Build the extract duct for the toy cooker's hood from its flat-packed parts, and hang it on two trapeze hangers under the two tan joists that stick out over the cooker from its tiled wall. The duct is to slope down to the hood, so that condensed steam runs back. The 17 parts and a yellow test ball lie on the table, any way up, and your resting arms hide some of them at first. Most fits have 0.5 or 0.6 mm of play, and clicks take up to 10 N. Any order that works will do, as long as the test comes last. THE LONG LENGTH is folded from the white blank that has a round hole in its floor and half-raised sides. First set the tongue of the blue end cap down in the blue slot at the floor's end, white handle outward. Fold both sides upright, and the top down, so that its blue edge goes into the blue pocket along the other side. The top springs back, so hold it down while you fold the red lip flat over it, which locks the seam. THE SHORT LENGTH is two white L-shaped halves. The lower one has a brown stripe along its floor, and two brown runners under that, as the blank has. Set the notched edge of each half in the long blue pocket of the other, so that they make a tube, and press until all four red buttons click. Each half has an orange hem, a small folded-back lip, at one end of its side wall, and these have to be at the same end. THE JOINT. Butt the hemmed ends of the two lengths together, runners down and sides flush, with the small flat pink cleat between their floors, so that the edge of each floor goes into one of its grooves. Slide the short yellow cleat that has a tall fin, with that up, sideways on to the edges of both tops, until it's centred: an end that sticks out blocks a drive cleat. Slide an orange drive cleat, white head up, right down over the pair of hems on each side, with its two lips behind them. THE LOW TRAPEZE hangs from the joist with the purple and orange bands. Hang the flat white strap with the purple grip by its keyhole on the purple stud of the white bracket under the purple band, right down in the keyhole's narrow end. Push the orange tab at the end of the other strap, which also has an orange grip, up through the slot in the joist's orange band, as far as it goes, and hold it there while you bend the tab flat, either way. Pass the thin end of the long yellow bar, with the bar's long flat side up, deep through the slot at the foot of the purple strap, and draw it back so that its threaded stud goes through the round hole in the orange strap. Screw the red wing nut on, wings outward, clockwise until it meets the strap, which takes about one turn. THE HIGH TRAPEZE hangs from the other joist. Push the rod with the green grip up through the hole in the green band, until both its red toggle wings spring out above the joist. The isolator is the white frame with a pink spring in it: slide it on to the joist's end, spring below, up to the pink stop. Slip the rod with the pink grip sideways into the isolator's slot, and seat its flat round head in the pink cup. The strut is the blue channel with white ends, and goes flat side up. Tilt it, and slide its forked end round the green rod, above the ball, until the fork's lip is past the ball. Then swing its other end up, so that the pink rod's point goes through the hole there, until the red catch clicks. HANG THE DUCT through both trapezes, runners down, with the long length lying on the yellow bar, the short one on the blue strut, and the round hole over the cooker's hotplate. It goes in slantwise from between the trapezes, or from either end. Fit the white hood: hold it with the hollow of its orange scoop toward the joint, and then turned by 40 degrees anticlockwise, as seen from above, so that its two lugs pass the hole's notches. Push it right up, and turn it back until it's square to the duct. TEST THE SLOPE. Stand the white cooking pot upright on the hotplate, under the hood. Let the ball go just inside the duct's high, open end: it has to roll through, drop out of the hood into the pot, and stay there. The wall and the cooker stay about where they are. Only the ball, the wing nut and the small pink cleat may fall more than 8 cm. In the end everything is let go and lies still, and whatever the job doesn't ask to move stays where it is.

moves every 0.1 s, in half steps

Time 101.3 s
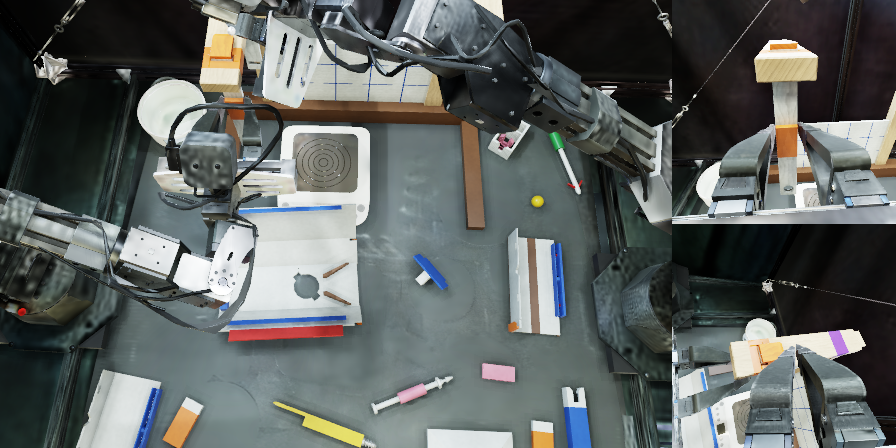C569 R472600344426548547526456586000 L469629339503499600600499497022

L498510501
L497508500
L499508498
L500508500
R497502497 L500508500
L500508500
L500506500
L500506500
L499506498
L500504500
L500504500
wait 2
L500502500498500501514
L501500502500502500514
L501498502502502499510
L500494500
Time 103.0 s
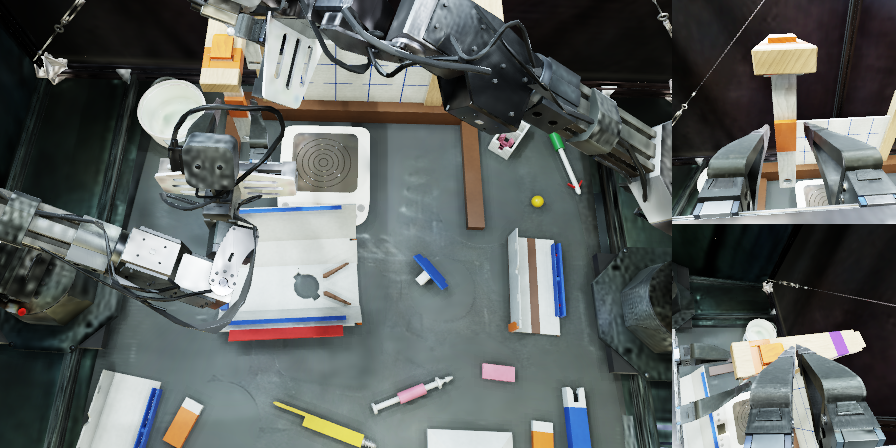C569 R472600344426548547526456586000 L469630339503500600600500497034

L498494501
L500492500
L498492501
L500494500
L500494500
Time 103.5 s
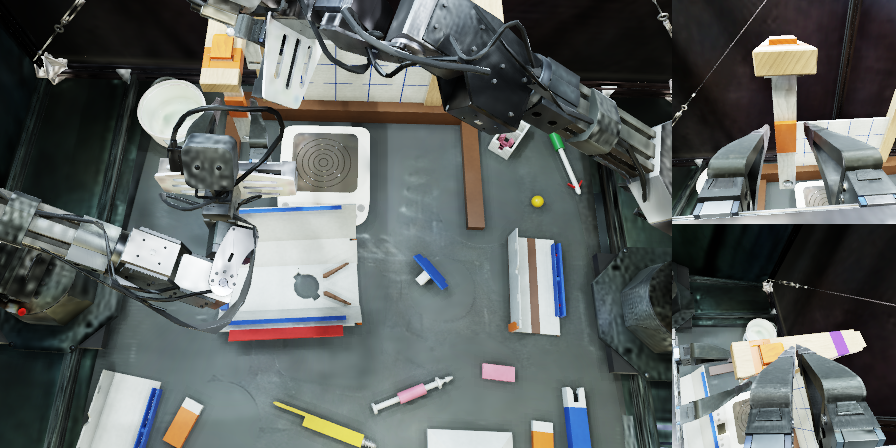C569 R472600344426548547526456586000 L469630339503499600600499497034

L500496500
hold
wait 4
R522512483496498495514 L497500476
R546520468492498491510 L498502446
R566518454489498488519 L505510435494506505500
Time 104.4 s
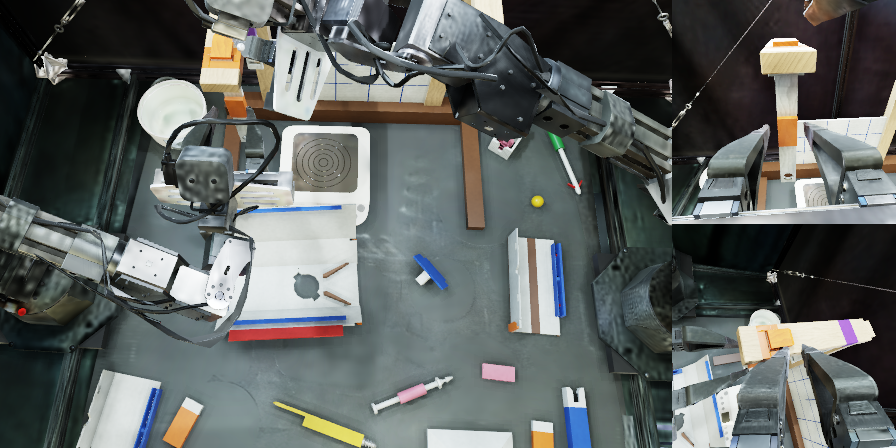C569 R476604341428553545523457587013 L468629334504499600600499496034

R572512448489498488512 L513520441491510511500
R564514452491498489507 L513520457491510514500
R566518454489500488516 L515524463490512516500
R568522454488500486515 L518528463489516520500
R571524451488500486508 L520532459486518520500
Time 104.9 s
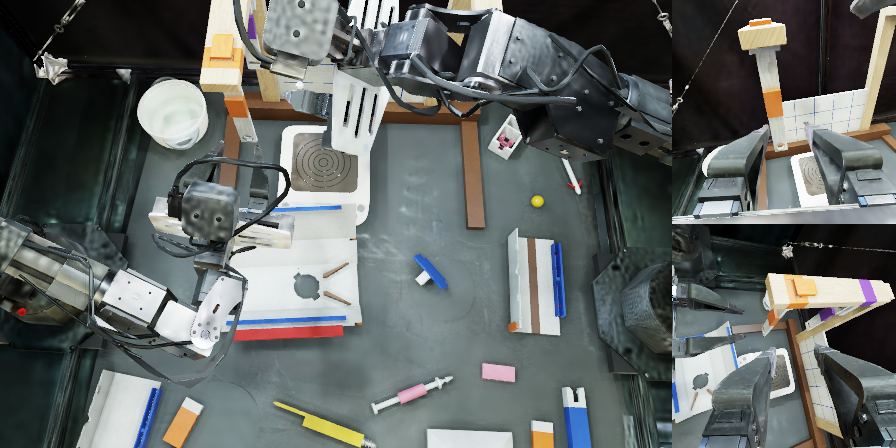C569 R487608332432561541519461590036 L471633326512506599599507488034

R552518465492498488500 L513524473491512514500
R551520464492498488516 L512524474491512514500
R561526460491500487515 L515526471489514518500
R570528452490500485508 L517532464487518522500
R549520465492498488500 L510522472492512515500
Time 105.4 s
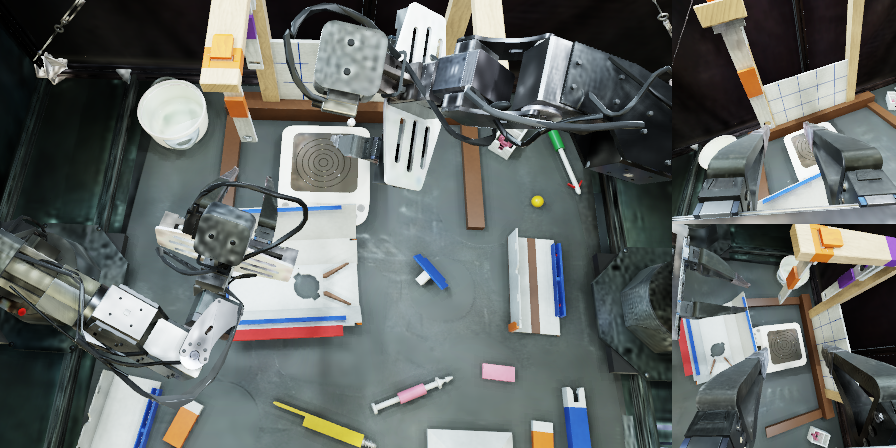C569 R500612323439570536515466593051 L474639319523516596595518475034

R549524465492498488509 L510520472491512514500
R557530461490500485509 L513526470489514518500
R567532452488500484505 L517530461487518519500
R549524465491498489500 L512518471489514512500
R549526465492498488500 L515518471489514512500
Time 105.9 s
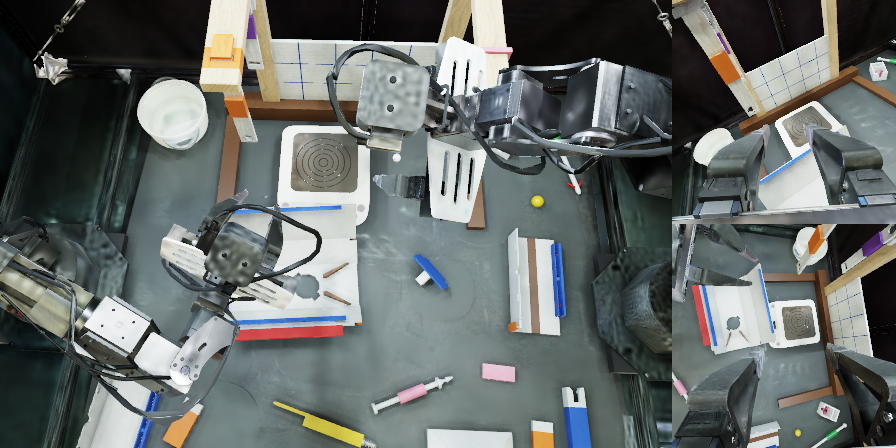C569 R510616315444577531512471595060 L476644313529525592590526464034

R558532463491500487500 L515522468489514515500
R567534452488498484500 L517526461486516517500
R548530464491498487500 L513518470489512512500
R549530468491500487500 L513520470491514514500
R558536460491500484500 L515526466490516516500
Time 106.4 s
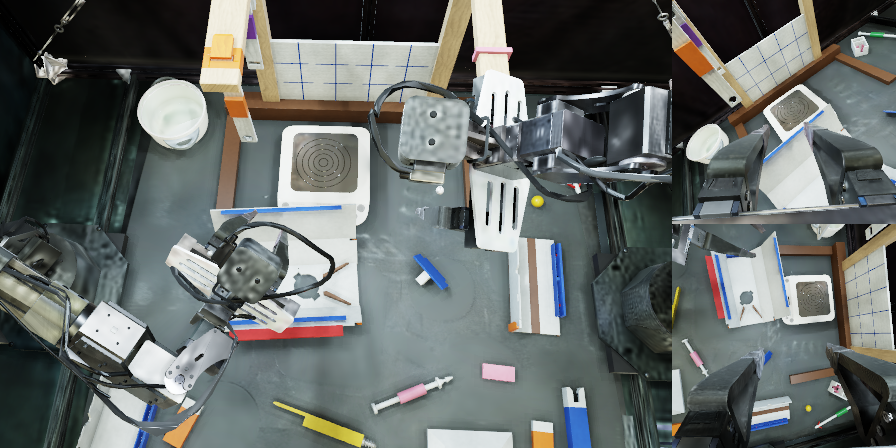C569 R522621307451583525510477597060 L479649307536536586582533453034

R568538454490498482500 L518528460487518519500
R548530466493498485500 L515520471489512512500
R548532466493500485500 L516522470491512514500
R557538461491500484500 L517526464489516515500
R567540452489498481500 L518532460487518519500
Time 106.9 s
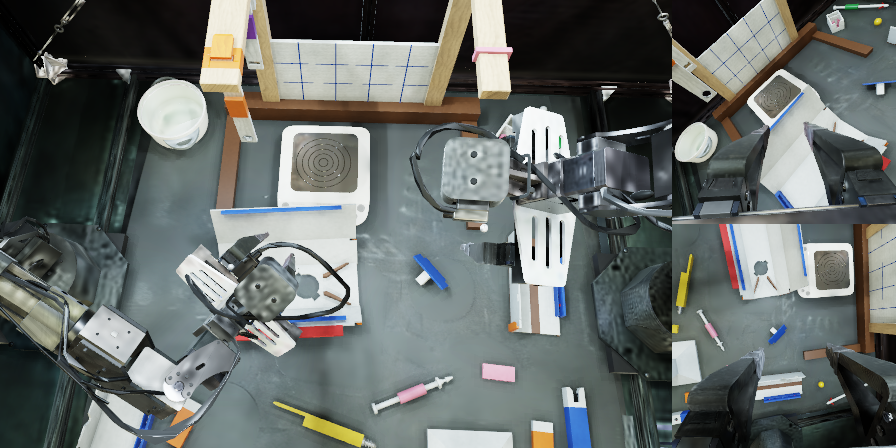C569 R534625298458589519508483598060 L482654301540547579572537441034

R548532466493498485500 L513520470491512514500
R548534466493498485500 L515522468491512514500
R557538461491498484500 L517524464489516515500
R567542452489498481500 L519530457486520517500
R548534466491498484500 L515520468491514514500
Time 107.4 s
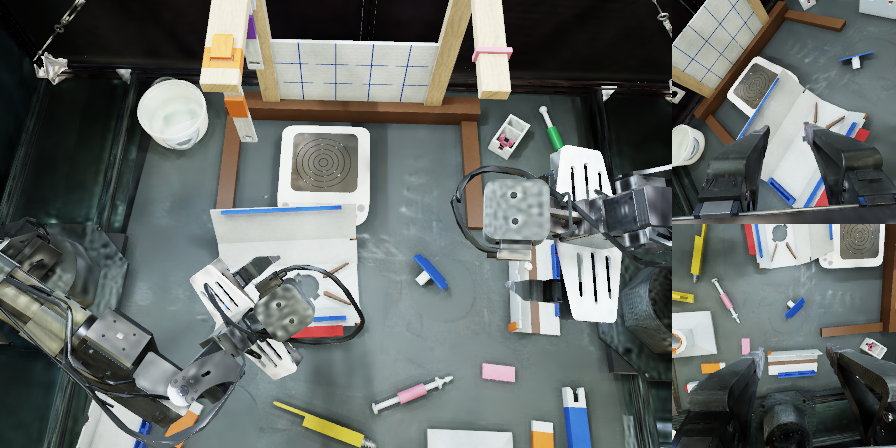C569 R545630290466593512505489599060 L484659294542558570560540431034

R548536469493498482500 L515520468491512514500
R556538464491500481500 L517526464489514515500
R568542454490498479500 L517528459486518517500
R549534465493498485500 L513520470489512512500
R549534468494498484500 L515520468489512512500
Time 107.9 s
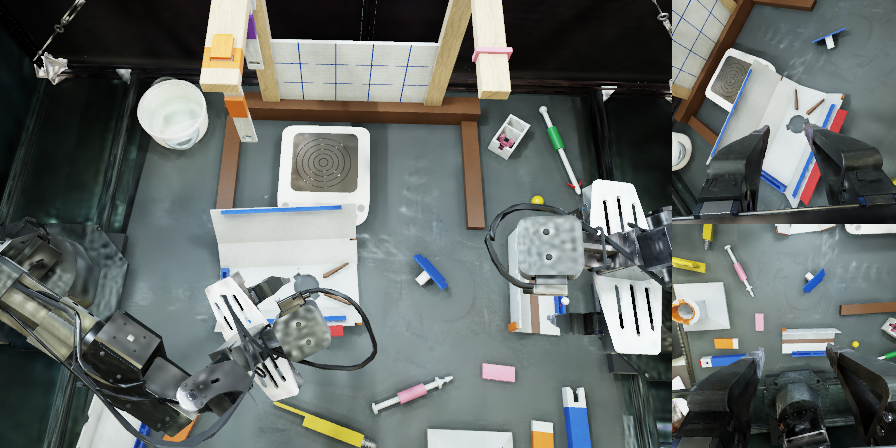C569 R556634282473596506505495600060 L486664288542567561548541422034

R556538464491498481500 L518524466489514515500
R567544452490496479500 L520530462487518519500
R548536466493498482500 L516520476489510512500
R525526483498498489500 L519524467486514515500
R511518498501500492500 L522534455484520522500
